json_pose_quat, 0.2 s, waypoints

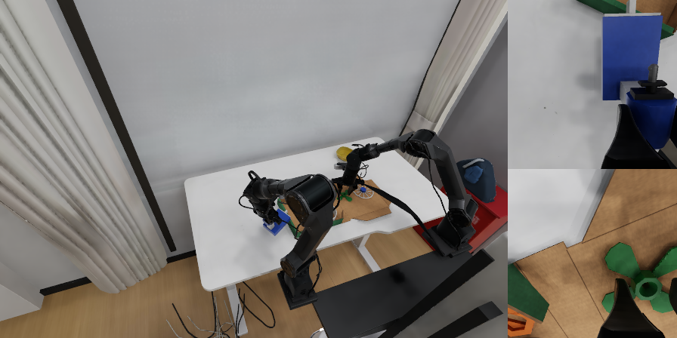R 348 -106 28, -1 0 -100, -35 -94 1, 38. L 221 320 154, 13 -27 -95, -88 -48 2, 34. Camera -323 530 961, 70 -20 -69, -28 -96 -1
{"right": {"position": [0.348, -0.106, 0.028], "rotation": [0.002, 0.984, -0.175, -0.007], "gripper": 0.038}, "left": {"position": [0.221, 0.320, 0.154], "rotation": [0.085, 0.850, -0.504, 0.128], "gripper": 0.034}}

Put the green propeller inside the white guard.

{"right": {"position": [0.347, -0.107, 0.024], "rotation": [0.010, 0.984, -0.176, -0.008], "gripper": 0.025}, "left": {"gripper": 0.020}}
